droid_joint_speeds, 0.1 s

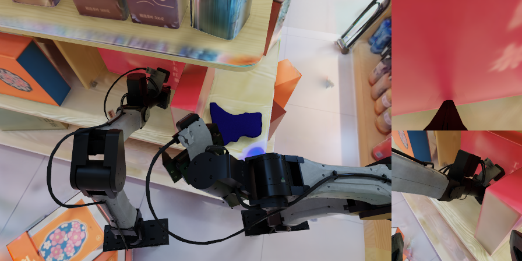R joints 85 63 75 -43 46 22, 149 48 617, 77 52 -36, 57 -82 1, 91. L joints -9 104 60 12 23 11, 482 90 382, 72 -50 -48, -55 -83 4, 0. Camera -89 25 1103, 47 -3 -88, -10 -100 -2

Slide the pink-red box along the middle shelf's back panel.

[0.00, 0.00, 0.00, 0.00, 0.00, 0.00, 0.07, -0.03, 0.10, 0.15, -0.07, -0.06, -0.03, 1.00]
